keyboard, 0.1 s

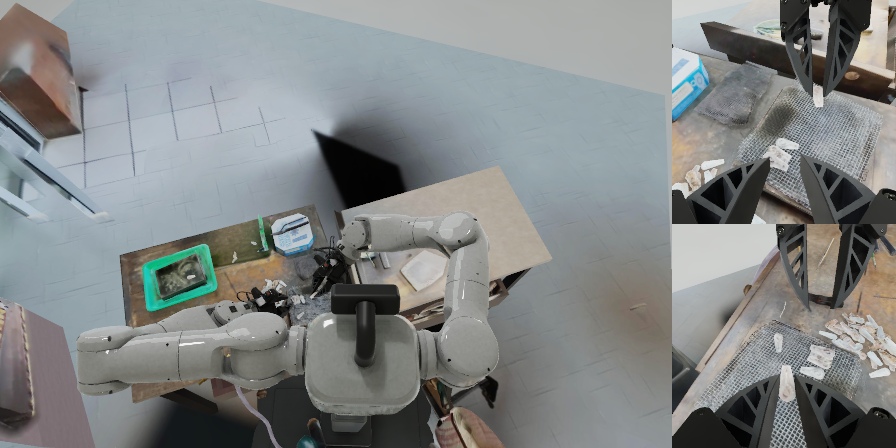R -53 1245 467, -54 71 -45, -64 -1 76, 12. L -146 1241 432, 56 69 47, 65 0 -76, 33. Camera 1347, 0 87 50, 100 0 0

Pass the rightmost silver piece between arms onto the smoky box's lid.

R> a6 r2 w4 x3 L> d7 r1 w6
